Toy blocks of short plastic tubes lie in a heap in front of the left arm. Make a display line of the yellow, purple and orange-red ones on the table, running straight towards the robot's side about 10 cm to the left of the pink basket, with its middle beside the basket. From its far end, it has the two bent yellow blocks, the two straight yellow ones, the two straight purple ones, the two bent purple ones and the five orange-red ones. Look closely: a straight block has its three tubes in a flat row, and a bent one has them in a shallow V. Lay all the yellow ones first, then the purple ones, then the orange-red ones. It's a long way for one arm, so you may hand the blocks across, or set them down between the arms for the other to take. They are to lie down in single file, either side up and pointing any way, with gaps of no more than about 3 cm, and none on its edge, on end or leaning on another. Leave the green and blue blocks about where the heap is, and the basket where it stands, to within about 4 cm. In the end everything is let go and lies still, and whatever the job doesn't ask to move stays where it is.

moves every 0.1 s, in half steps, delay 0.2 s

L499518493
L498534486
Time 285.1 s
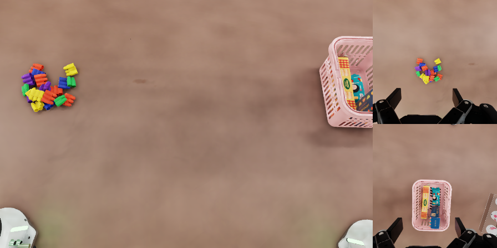C568 R640611388503600500600497503091e632559270 L383606399504600498600496494090e371561285

L497556474
L495570463
L492576450502498501500
L491576443
L489576438
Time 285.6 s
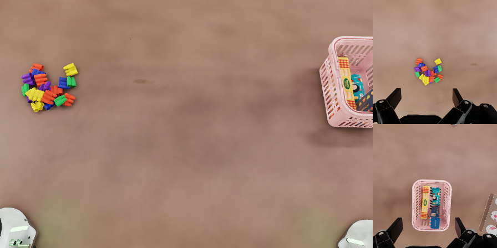C568 R640611388503600500600497503091e632559270 L383618397504600497600496494090e371560281

L489576438504498500500
L491576439504496500500
L490576440
L492574441
L491574443503496499500
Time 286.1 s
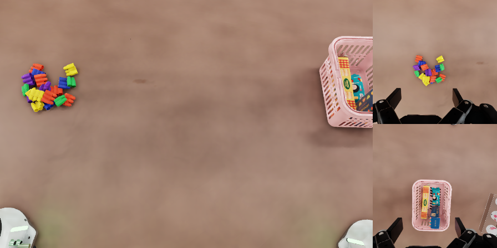C568 R640611388503600500600497503091e632559270 L382632391502600497600498495090e371558274

L493574444
L492574446504494500500
L494572446504494500500
L494572446504494500500
L494570446504494500500
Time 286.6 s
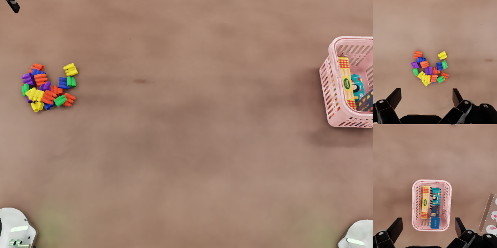C568 R640611388503600500600497503091e632559270 L381648384501600497600499496090e371556269

L494570446504494500500
L493568448504494500500
L493568448504494500500
L495568449504494500500
L495568449504494500500
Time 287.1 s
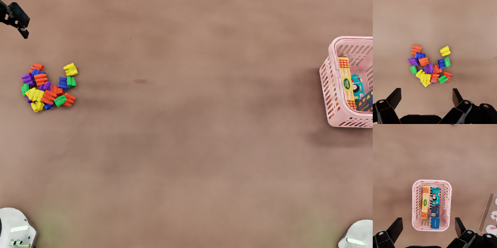C568 R640611388503600500600497503091e632559270 L380664376501600497600499497090e371556266

L494568451504494500500
L495562454504494500500
L497542463504494500500
L497534468504494500500
L498526475504496500500
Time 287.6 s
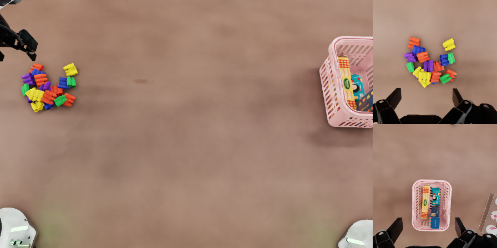C568 R640611388503600500600497503091e632559270 L379680369501600498600499499090e371556266

L498524477
L499520479
L499516482
L500512485
L500512487
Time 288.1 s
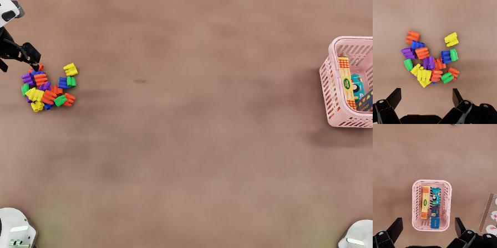C568 R640611388503600500600497503091e632559270 L379685366501600499600499499090e371556266

L501512489
L501512489
L500512491
L501508494
L502504496
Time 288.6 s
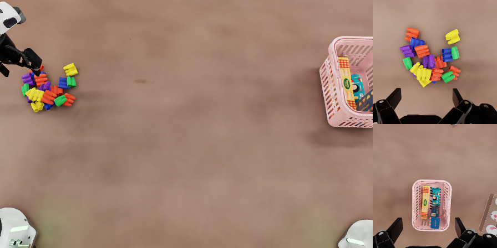C568 R640611388503600500600497503091e632559270 L379688364501600499600499499090e371556266

hold
hold
hold
hold
hold
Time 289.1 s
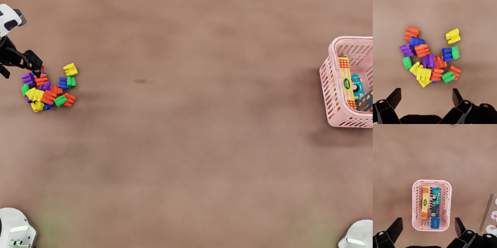C568 R640611388503600500600497503091e632559270 L379689364501600500600499500090e371556266

hold
L496496498
L499496497
hold
L501496498
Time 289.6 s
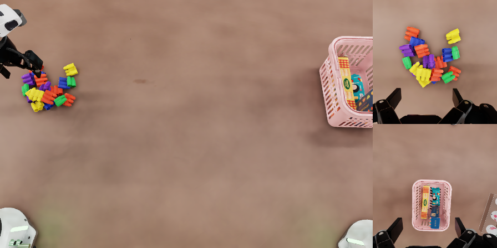C568 R640611388503600500600497503091e632559270 L379689364500600500600500500090e371556265

L501496498
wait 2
L511504514500496500468
L521512532499492502468
L534524551499484502469
L540534571499480502487
L544544586497478501500
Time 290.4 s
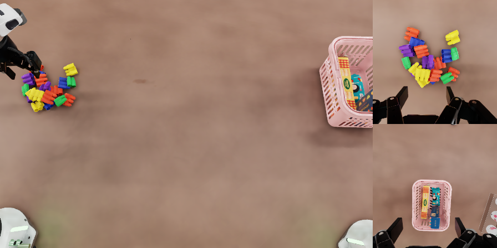C568 R640611388503600500600497503091e632559270 L381688365501600501600499504058e372556267

L542552595496476500500
L543558597495474502500
L540562598496472505500
L539566595496474505500
L536568589497476505500
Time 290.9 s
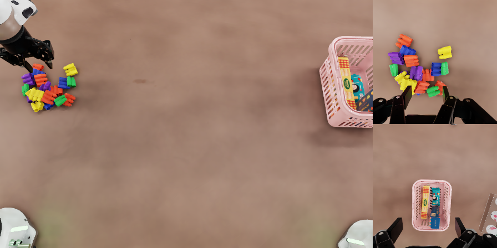C568 R640611388503600500600497503091e632559270 L390694378503600501597497524058e372560280

L524558571497484505500
L516560560497488507500
L509556553497490507500
L504554548498492508500
L502550543498494508500
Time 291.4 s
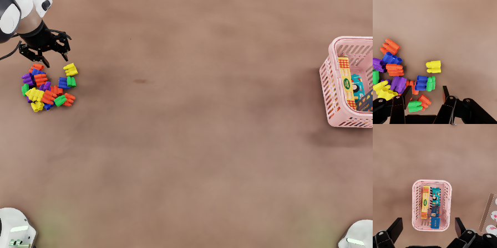C568 R640611388503600500600497503091e632559270 L396700386504600500593496535058e373564291

L498550537498496508500
L495548531498498508500
L492546527498500508500
L491546524500500509500
L492546523499500511500
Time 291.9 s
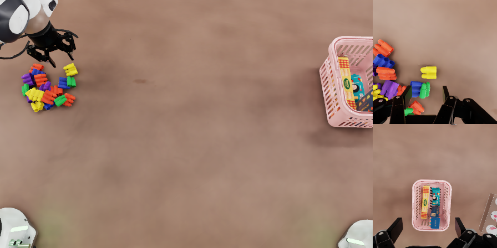C568 R640611388503600500600497503091e632559270 L397705389504600500592496540058e373567296

L492546523499500511500
L493540521498502508500
L493536521498502508500
L490530522498502508500
L491528520498502508500
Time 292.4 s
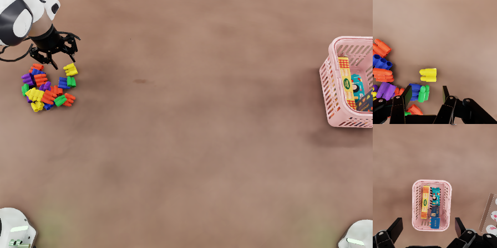C568 R640611388503600500600497503091e632559270 L398708389504600500591497541058e374568298

L491526520500504509500
L491526520498504508500
L494526517499502506500
L497520512
L498512508
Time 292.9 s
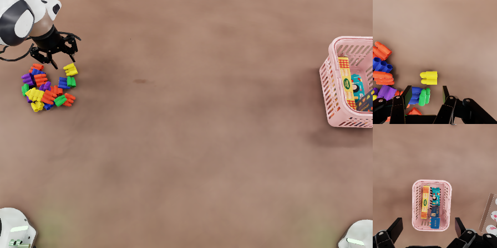C568 R640611388503600500600497503091e632559270 L397710391501600500592499540058e374570300

hold
L498494499
L497492497
L498492495
L499492493
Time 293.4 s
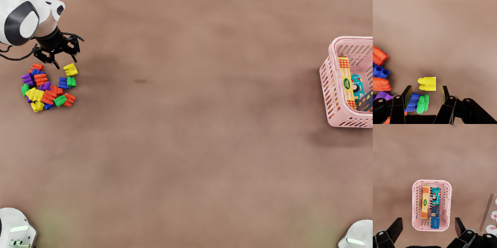C568 R640611388503600500600497503091e632559270 L397712392500600500592500540058e375572303

L499492493
L499492493
L499492493
L499494493
L499496493
L498500490
L498500490
L499502493
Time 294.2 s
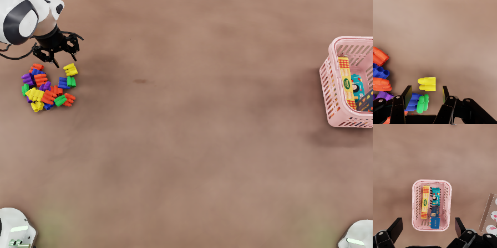C568 R640611388503600500600497503091e632559270 L396711392500600500592500540058e375571302

L500500496
hold
hold
hold
hold
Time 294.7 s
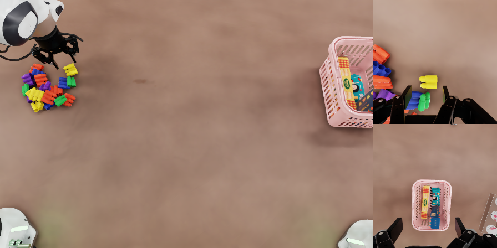C568 R640611388503600500600497503091e632559270 L396711391500600500592500540058e375571302

L500514504502498501506
L498528508502496501506
L498542510504498502506
L499556513
L500562513
L502562514
L502556510500500500500
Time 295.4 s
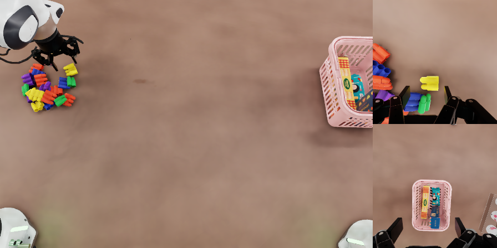C568 R640611388503600500600497503091e632559270 L396716391500600501591500541064e375572303

L504546506498500499500
L503534508
L503524512
L503518517
L503518517
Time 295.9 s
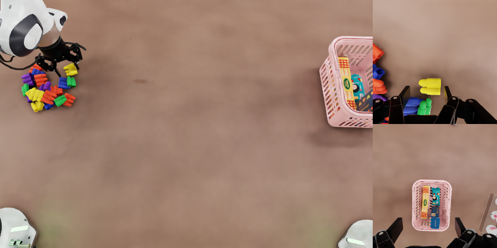C568 R640611388503600500600497503091e632559270 L396720389500600499591500542064e375574306

L503518517
L502514514
L503510512
L503504508
L502498505500500500460
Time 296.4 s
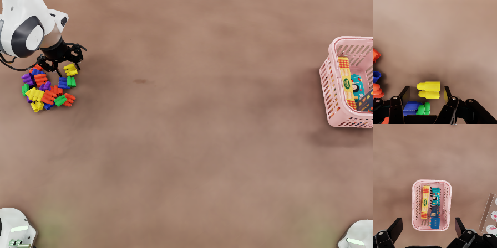C568 R640611388503600500600497503091e632559270 L396722391500600500591500542064e375576307

L500496500500500500460
L499494497500500500460
L498496495500500500460
L498496495498500499463
L498496495498500499463
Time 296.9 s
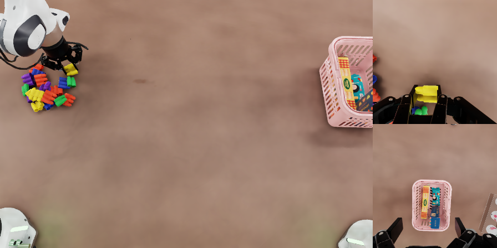C568 R640611388503600500600497503091e632559270 L396723392500600500591500542037e375576308

L498496495498500499463
L498496495
L498496495
L498496495
L498496495
L498488495
L498478495
L502460496
L503444499
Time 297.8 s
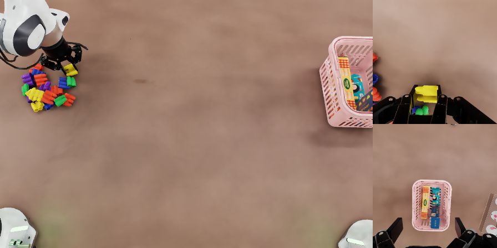C568 R640611388503600500600497503091e632559270 L396722392500600499591500542036e375575307

L505424498
L506412496
L509404495
L510404493
L510432493
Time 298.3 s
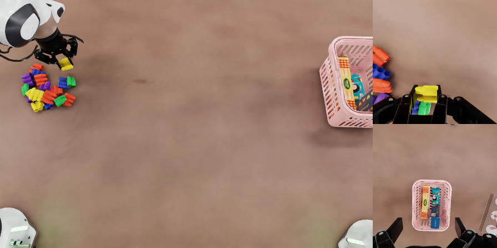C568 R640611388503600500600497503091e632559270 L395709392498600499591502542036e375571302

L510462493
L510488493
L510502492
L510506492
L509504495
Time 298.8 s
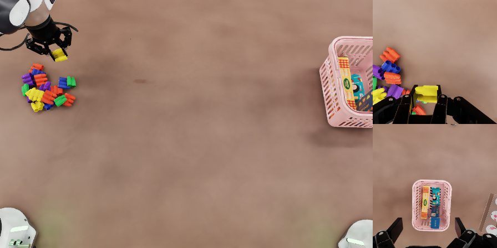C568 R640611388503600500600497503091e632559270 L395702392499600499591501542036e374568297

L505502498
L504500502
L503498503
L502498505
hold
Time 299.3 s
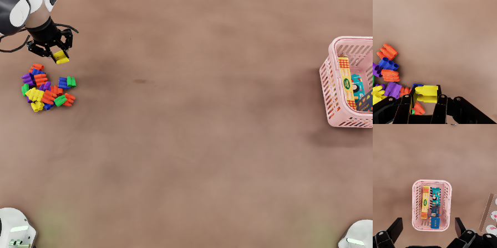C568 R640611388503600500600497503091e632559270 L396702391501600499591500542036e374568297

hold
hold
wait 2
R489512495 L522502490499502502490
R478522490 L543504483497504501490
R465536486 L569506475496506500490
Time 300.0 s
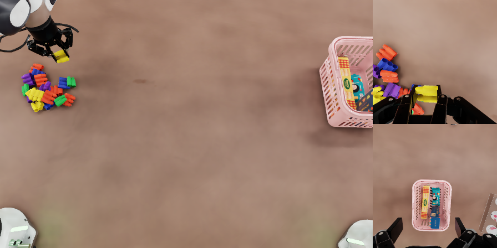C568 R640612388503600500600497503091e632559270 L397702391501600499591500541036e375568297

R454544481 L585506469494506499490
R448548474 L590506467491506500490
R447546467 L591508465488504501490
R449544463 L588510466487506500490
R451542462 L589512471487506500490
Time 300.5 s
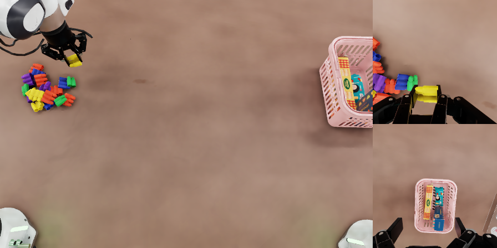C568 R633620387503600498600498505091e631558269 L411703386502600497594499535036e377568297

R451542462504504500500 L591512476484506501490
R451544464504504500500 L593514479484506501490
R451544464504504502500 L596516483484508501490
R451544464504506502500 L598518484482508501490
R452544465504506502500 L598518484482508501490
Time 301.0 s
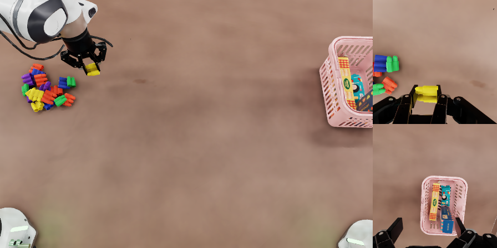C568 R623630383503600498600497505091e630557265 L429703377503599489596500527036e382569298

R450542466504506502500 L597518486482508501490
R450542466504504502500 L597516486482508501490
R448542465505504503500 L596516483482508501490
R448542465505506504500 L596516483482508501490
R448542465505506504500 L596518483482508501490
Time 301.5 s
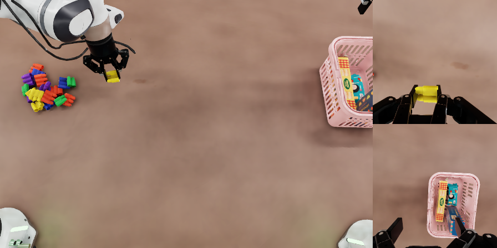C568 R615639379503600498600497504091e629557262 L444704372503598481598500519036e386573302

R450540466505506504500 L599518482482508501490
R450540466503506503500 L599518482482508501490
R448540465503506503500 L599520482484508501490
R447540467503506503500 L599520482484508501490
R447540467505506504500 L599520482483508503490
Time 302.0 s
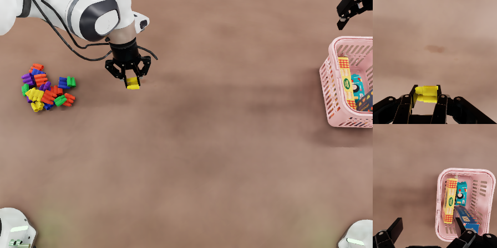C568 R607648375503600498600497504091e628557261 L461705366504596472599499511036e392579306

R447540467505506504500 L597520481485506504490
R449540467505506504500 L599520482485506504490
R449540467503506503500 L597522481486504502490
R449540467502506505500 L595528480488504503490
R448540469502504505500 L593536481488502503490
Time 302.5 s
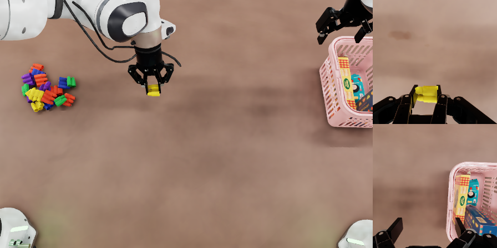C568 R597658371503600499600497503091e626557260 L479707360503594465600498502036e400588311

R449542472502504505500 L576550489491500505490
R450542475503506503500 L559560496493500506490
R460532481503506503500 L536554503495498506490
R463530485503506503500 L515552509497496507490
R468528487501506503500 L505546513498496508490
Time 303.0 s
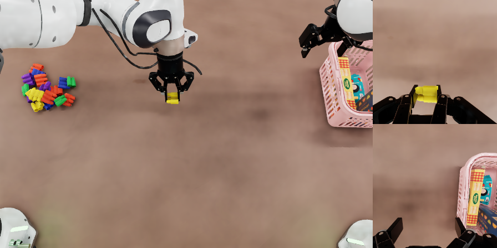C568 R589665367502600500600498503091e625557260 L491712356503592461600496499036e406595313

R469526490500506504500 L500542513500496509490
R473522492500504504500 L500538513500496509490
R474520494 L499534511501498507490
R477518494501506503500 L499534511503498508490
R477516494501506503500 L499532511503498508490
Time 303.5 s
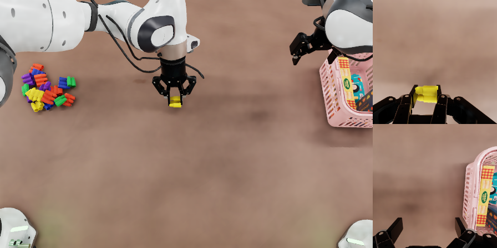C568 R586669365502600500600498503091e625557261 L492717356503591459600496500036e408599315

R477516494501506503500 L501532512503498508490
R477516494 L501534512501498507490
R480514495 L501534512503498508490
R484510497 L500530513503498508490
R487508499 L500528513503498508490
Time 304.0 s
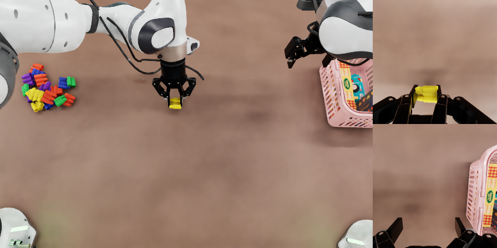C568 R583672364502600500600498502091e624557262 L491718356503591459600497500036e408600316

R490504498 L502524514503498508490
R492504498 L502522514503498508490
R492504498 L500522513503498508490
R492502498 L499522511503498508490
R492502498 L498516508501500507490
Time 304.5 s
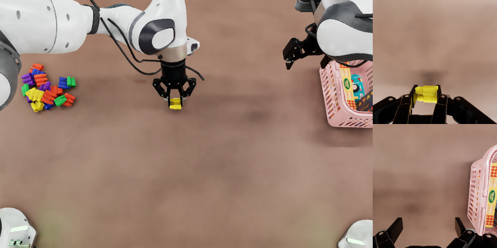C568 R583672364501600500600499502091e624557262 L492720356503591459600497501036e409602316

R492502498 L495508506502502505490
R495500497 L496500505
L494494504
L496494500
L496494498
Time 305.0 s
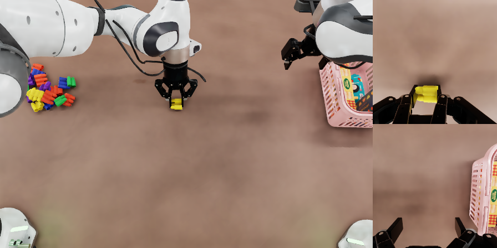C568 R581673363501600500600499500091e624557262 L492722357501592460600500501036e410604316

L495496496
L495496496
L497496497
L497496497
L495496496
L495496496
L495496496
L495496496
L495498496
L495498496
L497500497
hold
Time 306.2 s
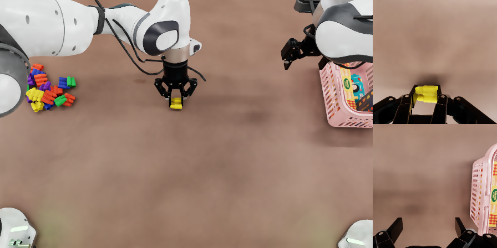C568 R581673363501600500600499500091e624557262 L492722357500592460600500500036e410604316

hold
hold
hold
hold
hold
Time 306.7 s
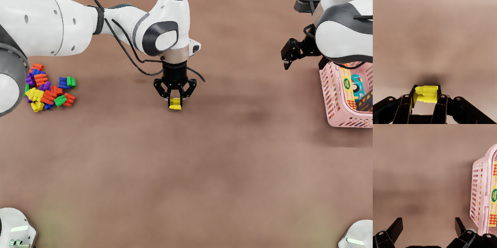C568 R581673363501600500600499500091e624557262 L491722357500592460600500500036e410604316

hold
L504498502500500500515
L504494502500500500515
L501494503500498500515
L501496503500498500509
R485504500500500500471 L501478512
R470510499500500500471 L501462521
